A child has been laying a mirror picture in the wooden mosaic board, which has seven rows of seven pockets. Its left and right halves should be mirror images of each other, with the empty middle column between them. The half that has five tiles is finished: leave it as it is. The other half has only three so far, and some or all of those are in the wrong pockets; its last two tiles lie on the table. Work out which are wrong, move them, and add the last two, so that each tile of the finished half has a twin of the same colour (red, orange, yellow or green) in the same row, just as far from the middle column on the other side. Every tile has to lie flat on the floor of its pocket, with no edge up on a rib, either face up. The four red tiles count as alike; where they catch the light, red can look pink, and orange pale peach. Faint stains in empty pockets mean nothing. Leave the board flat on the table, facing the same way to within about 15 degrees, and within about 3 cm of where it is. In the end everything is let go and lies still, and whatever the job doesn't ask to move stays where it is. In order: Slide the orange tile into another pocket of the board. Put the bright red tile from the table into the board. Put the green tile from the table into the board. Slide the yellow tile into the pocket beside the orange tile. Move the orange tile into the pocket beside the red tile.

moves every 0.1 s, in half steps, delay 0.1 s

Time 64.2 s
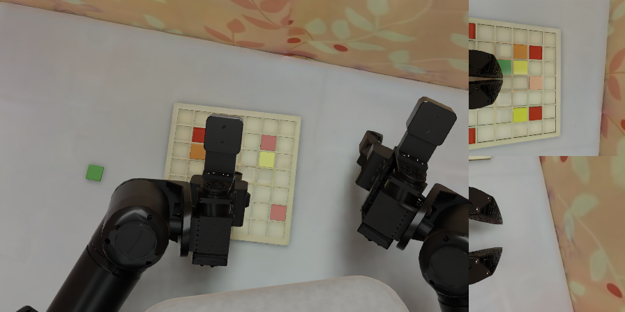C579 R564737303524584548589500455033e581684196 L500743293506591542599500486000e436689216

L529516501
L523512502
L519508503
L517506503500498500500
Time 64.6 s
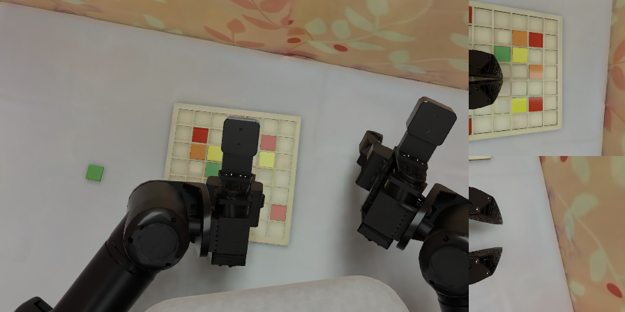C579 R564737303524584548589500455033e581684196 L504746293506591542599501485000e437689219

L513506504e492500522
L511504504e486498525
L507506503
L509504502
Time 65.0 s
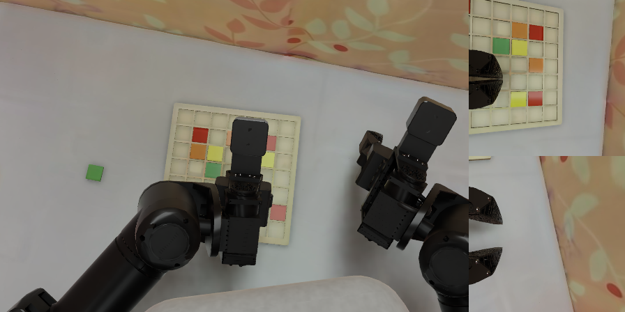C579 R564737303524584548589500455033e581684196 L507748292505591541599501486000e437689221

L505504503
L503504506
L501502504e487498515
Le487498515
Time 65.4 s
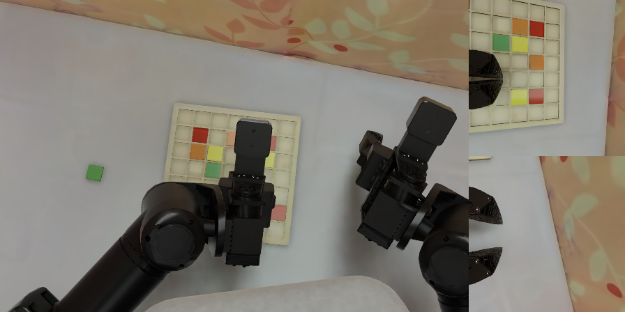C579 R564737303524584548589500455033e581684196 L508748292506591541599500486000e437689222

L497500505
hold
hold
hold
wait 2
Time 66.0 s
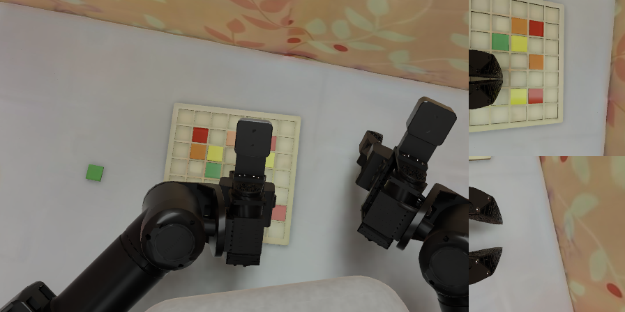C579 R564737303524584548589500455033e581684196 L507748293505591542599501486000e435689223

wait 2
L500488500500498500537
L500478500500498500537
L478468500500502500530
L451462501500504500512
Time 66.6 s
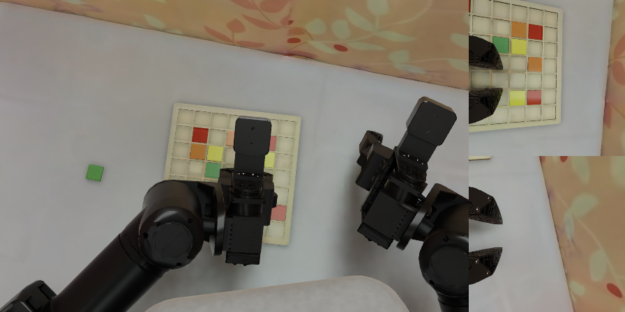C579 R564737303524584548589500455033e581684196 L506745293506591541599500486034e433688223

L436464504
L431476503e436486496
L427486502502502500500e431482493
L421490503
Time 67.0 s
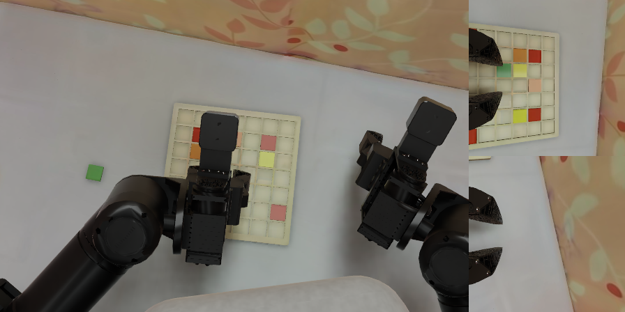C579 R564737303524584548589500455033e581684196 L491739293506591542599500484037e423686222

L451494501
L451498501500502502500
L441498499
L419498503500502502500
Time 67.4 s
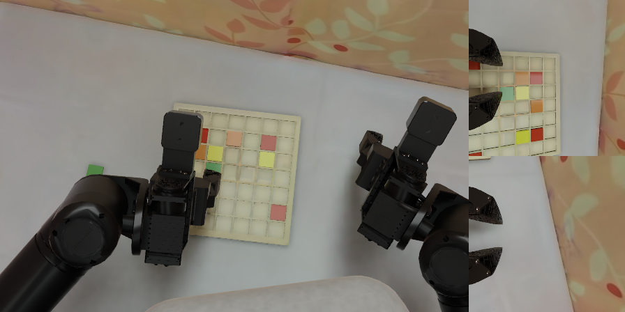C579 R564737303524584548589500455033e581684196 L480738294507591541599500483037e412682220

L449498500
L449500500
L440502497500504500500
L421504503
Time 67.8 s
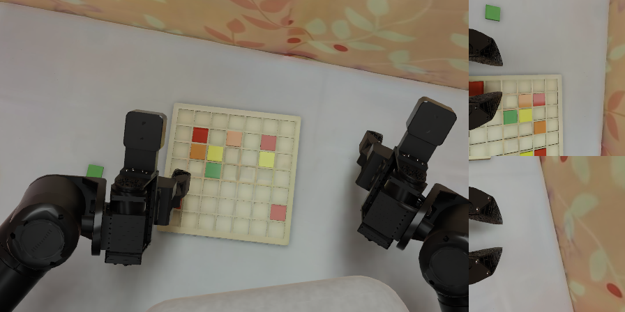C579 R564737303524584548589500455033e581684196 L468739294508591541598500481037e403677218

L447502502e470478481
L449506500e474478481
L441508499500502500500
L427510500
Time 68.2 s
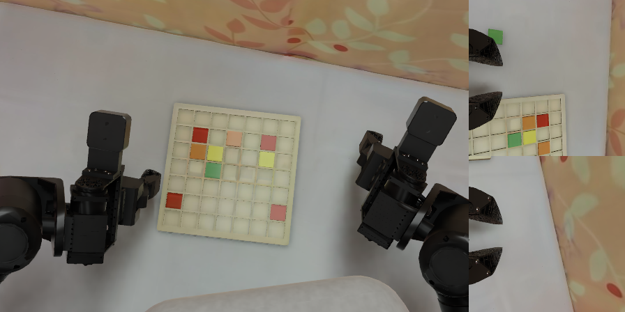C579 R564737303524584548589500455033e581684196 L459740294509591541598500480037e396672215

L447506500
L461512499500502500500
L467516500
L465518499
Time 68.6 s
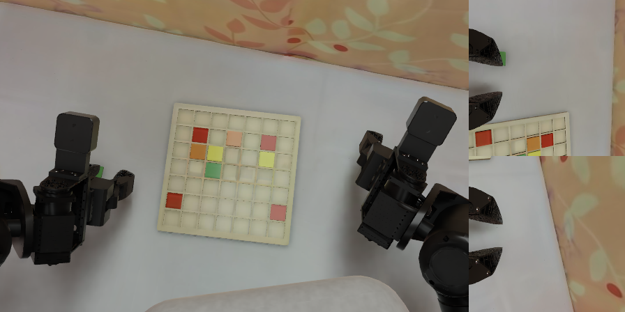C579 R564737303524584548589500455033e581684196 L449742294509590542598500479037e389665212

L473516497
L477512498
L482510499
L485508499
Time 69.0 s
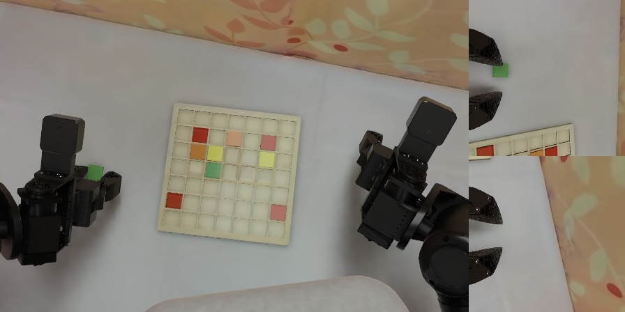C579 R564737303524584548589500455033e581684196 L446744294509591541598500479037e387663211

L487506498500502502500
L488506500
L488506500e503502495
L489508498e503502493
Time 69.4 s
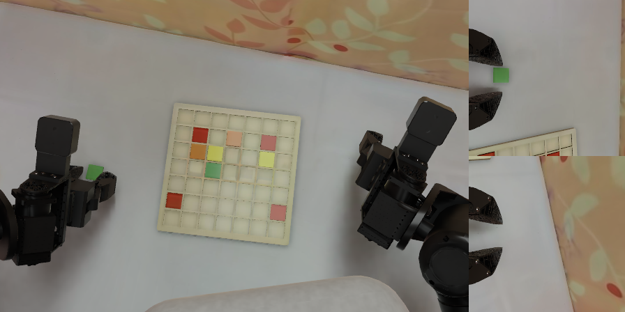C579 R564737303524584548589500455033e581684196 L444745294509590542598501478037e387662211

L493506497
L498504498
L498500500
hold
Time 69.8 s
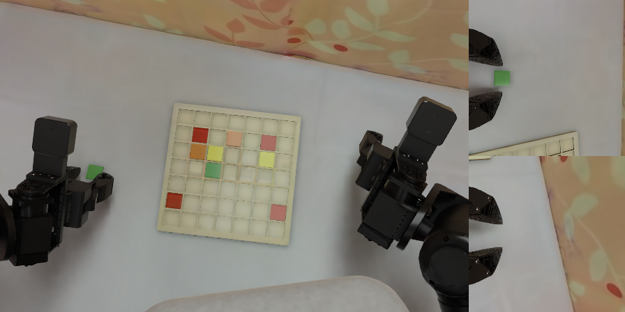C579 R564737303524584548589500455033e581684196 L443746294509591541598500478037e387662210

hold
L498508502
L499514504
L503516504
L505514503
L505512503
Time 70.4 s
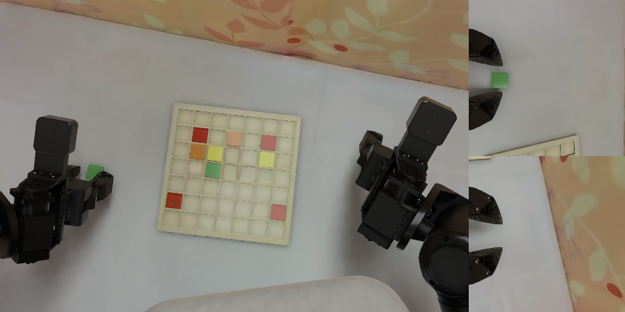C579 R564737303524584548589500455033e581684196 L443749295508591542598501478037e387663211

L502510502
L502510500
L502510500
L504508499
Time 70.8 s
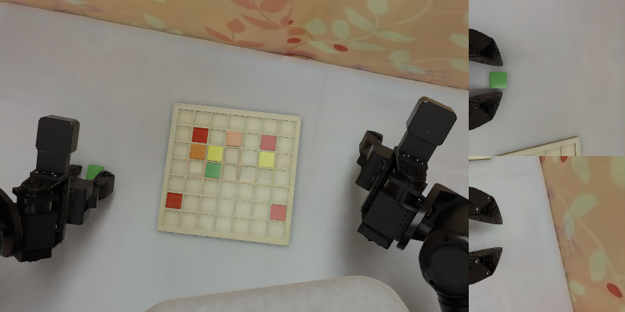C579 R564737303524584548589500455033e581684196 L443750295508591542598501478037e388664211

L504504499
hold
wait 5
L500500500500500500494
L500500500500500500494
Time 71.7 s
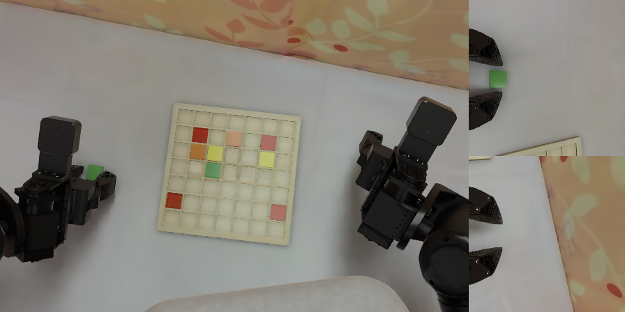C579 R564737303524584548589500455033e581684196 L443751295509591542598501478036e388664211

L500500500500500500488
L500500500500500500488
L500500500500500500488
L500500500500500500488
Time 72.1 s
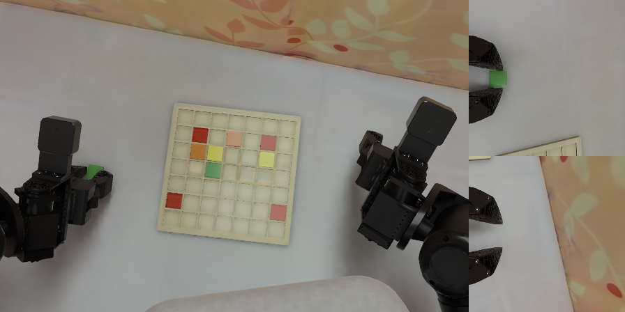C579 R564737303524584548589500455033e581684196 L443751295509591542598501478023e388664211

L500500500500500500488
L500500500500500500494
L500500500500500500494
L500500500500500500494
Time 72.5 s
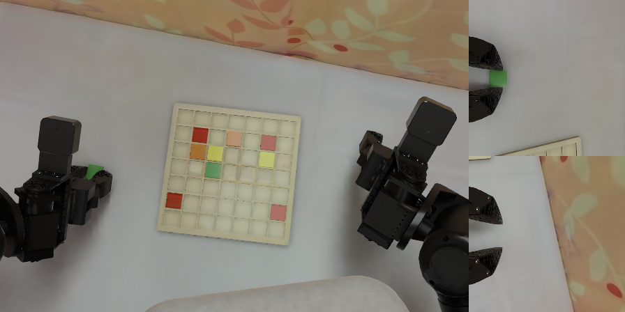C579 R564737303524584548589500455033e581684196 L443751295509591542598501478023e388664211

L500500500500500500504
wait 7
L500488500
L500476500
L536460499
L571450499500498500500
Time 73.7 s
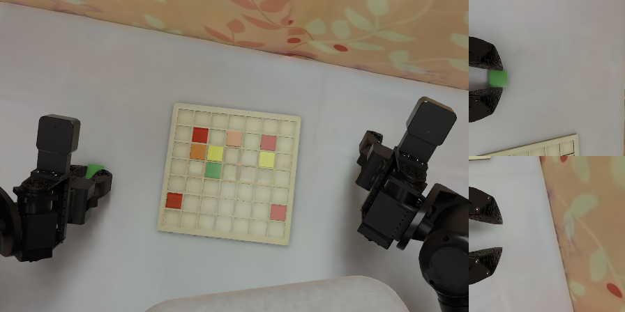C579 R564737303524584548589500455033e581684196 L444747295507591541598502479023e390666212

L591460499
L586478500502498498500
L581486497e561550513
L555492498
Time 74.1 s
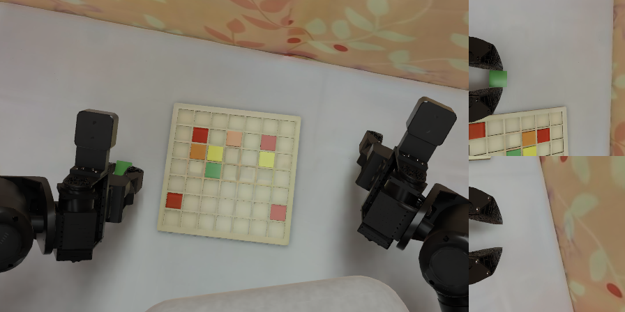C579 R564737303524584548589500455033e581684196 L461741295506591542598502481023e399674215

L553494500
L561498499500498500500
L582496492
L552498496498498498500
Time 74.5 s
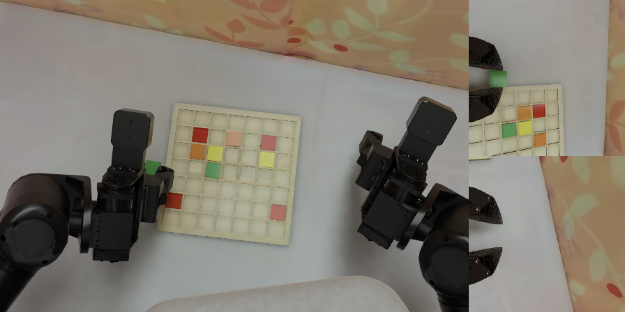C579 R564737303524584548589500455033e581684196 L473740294507591542598501482023e408680217

L551500498
L561502499
L578500495500498498500
L550500496e549518499
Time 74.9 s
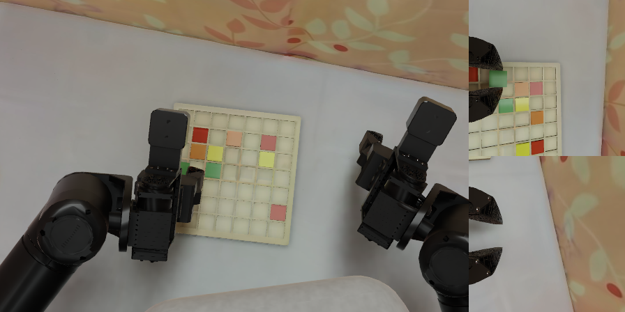C579 R564737303524584548589500455033e581684196 L484741294506591542599501484023e418685219

L552504496e547514499
L559508499
L572508494500498498500
L548506497
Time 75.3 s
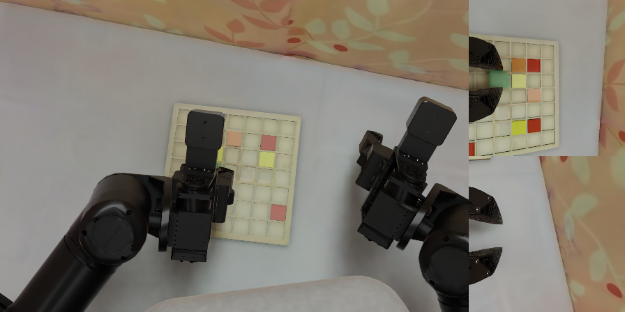C579 R564737303524584548589500455033e581684196 L495742294506591542599501485023e428688219

L538512495
L531518500
L534518496
L526514497e507500515
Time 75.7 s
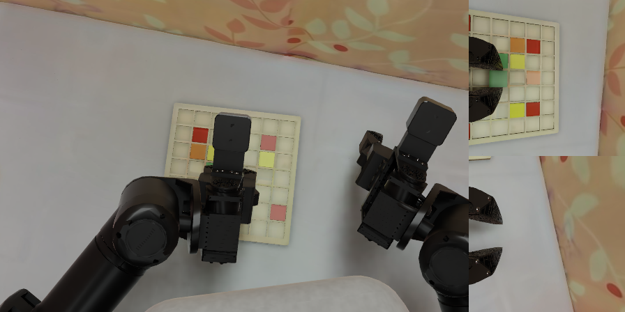C579 R564737303524584548589500455033e581684196 L502745294506591542599500485023e433689221

L520510498500498500500e501500518
L514510497
L510508498
L510506498
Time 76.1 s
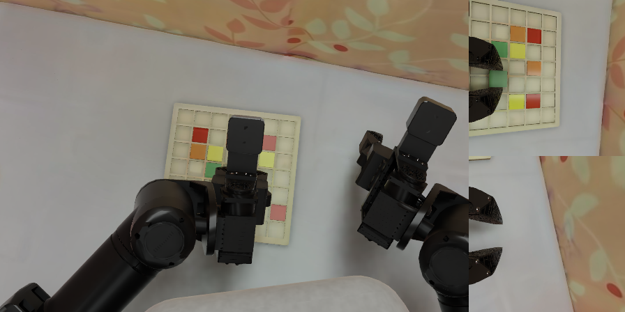C579 R564737303524584548589500455033e581684196 L506747293505591542599500486023e434689222

L510506500
L510506498e497498515
L506504499e491498518
L500506500
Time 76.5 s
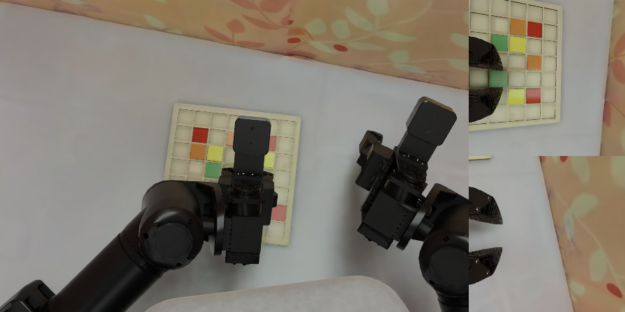C579 R564737303524584548589500455033e581684196 L508747293506591542599500486023e435689224

L498508500
L498504498
L496502501
hold
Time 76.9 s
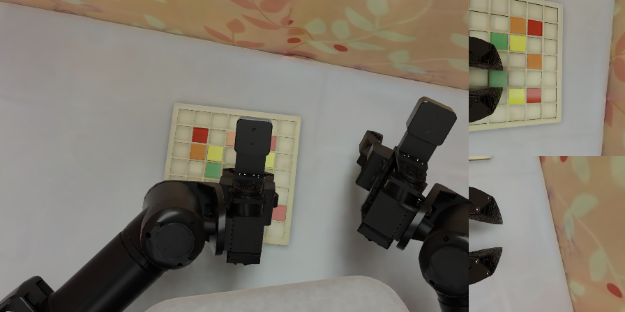C579 R564737303524584548589500455033e581684196 L508748293506591542599500486023e434688224

hold
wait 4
L500504498
L500506498
L500506498
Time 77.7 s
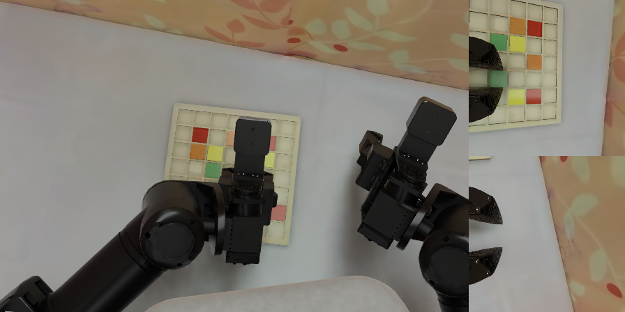C579 R564737303524584548589500455033e581684196 L507749294506591542599500486023e434688225

L500504498
hold
Le490498512
L500502498e489498514
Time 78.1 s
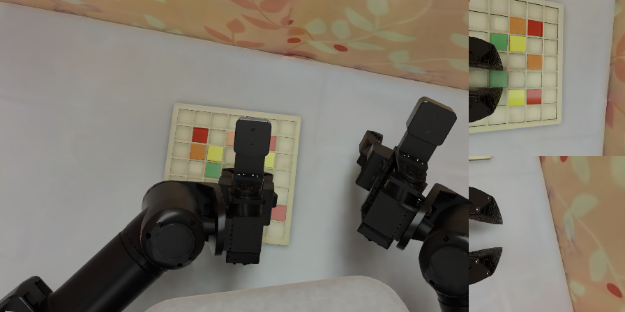C579 R564737303524584548589500455033e581684196 L508749293506591542599500487023e434688225

L498502500
hold
hold
hold
hold
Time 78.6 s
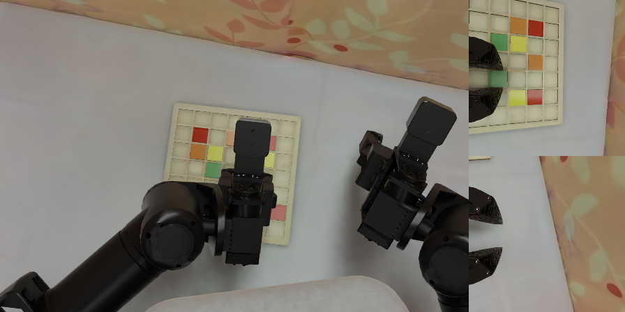C579 R564737303524584548589500455033e581684196 L507749293506591542599500486023e433688226

hold
hold
hold
L500500500500500500514
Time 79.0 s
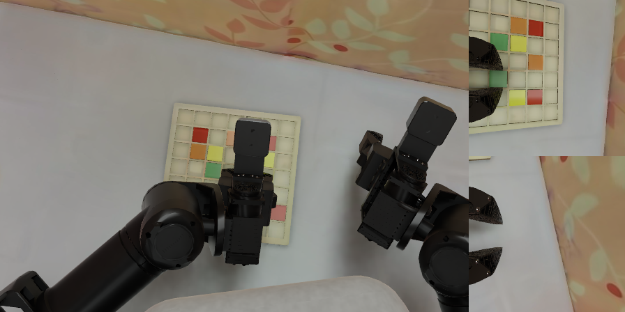C579 R564737303524584548589500455033e581684196 L507749293506591542599500486023e432688226

L500500500500500500510
L500500500500500500507
hold
hold
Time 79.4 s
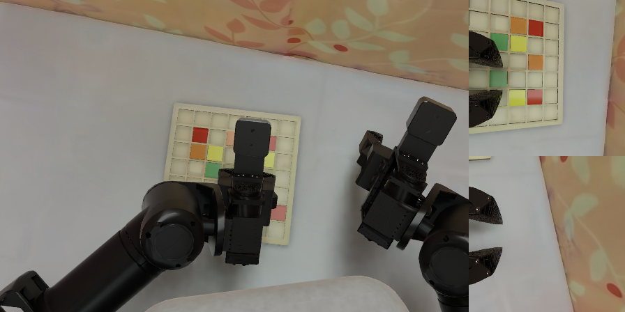C579 R564737303524584548589500455033e581684196 L507749293506591542599500486032e432688226

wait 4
L500492500
L500484500
L502486502
L503494504
hold
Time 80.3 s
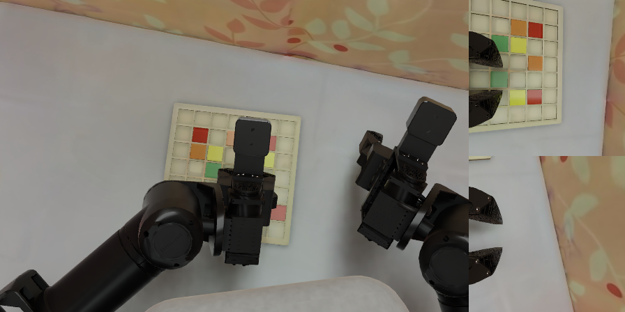C579 R564737303524584548589500455033e581684196 L507748293505591542599501486032e433688227

hold
L516490511500500500493
L528484519500500500493
L529484523500500498495
L521498516
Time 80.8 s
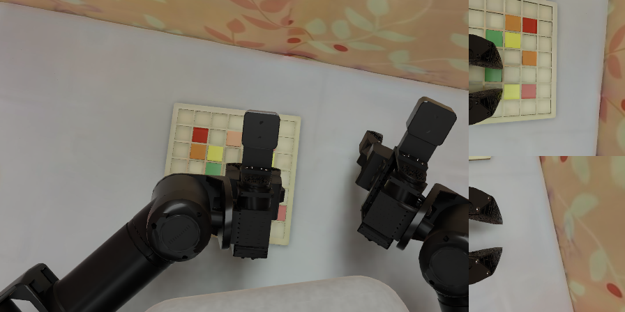C579 R564737303524584548589500455033e581684196 L511746296506591541599500486026e436688230

L517506515
L516508511e503496526
L514506510e499496527
L507506507
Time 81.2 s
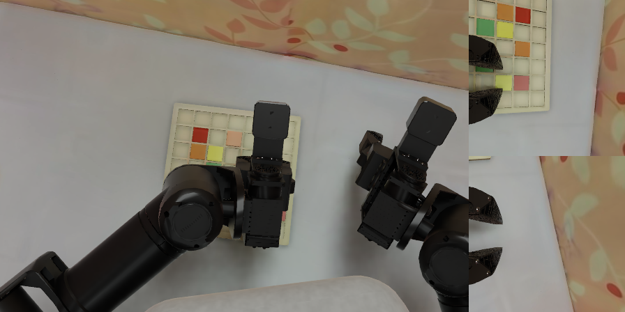C579 R564737303524584548589500455033e581684196 L514747298506591541599500486026e438688233

L507506505
L509506506
L509504506
L505504503e493496518
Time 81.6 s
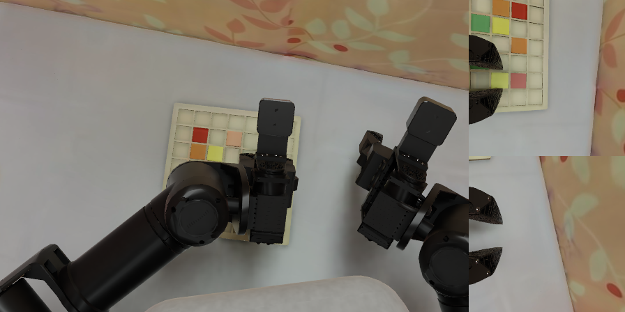C579 R564737303524584548589500455033e581684196 L515748299505591541599500486026e439687235

L502506500e487494519
L498506500
hold
hold
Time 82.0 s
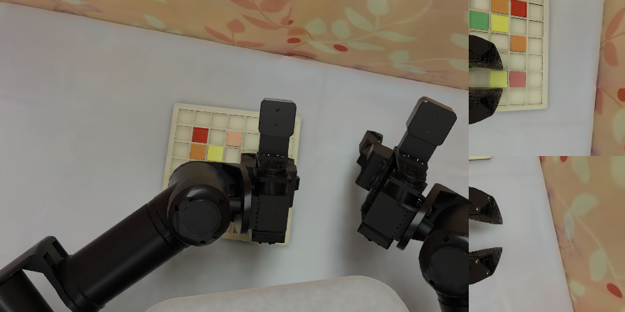C579 R564737303524584548589500455033e581684196 L516749300506591542599500486026e437687237

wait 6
L500502500
hold
hold
L498502500
L498504500e490496514
L498506500e489494516
L498506500
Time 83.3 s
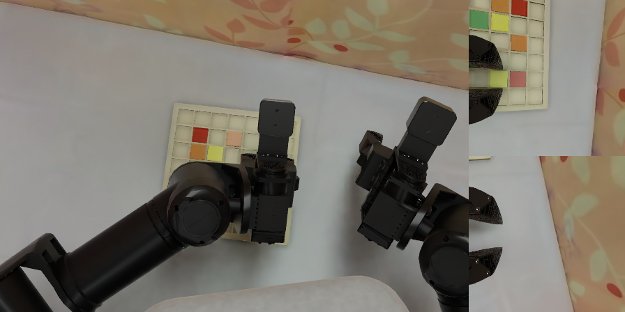C579 R564737303524584548589500455033e581684196 L515749300506591542599500486026e437686238

L502504498
hold
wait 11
L500502498500500500495
L500502498500500500495
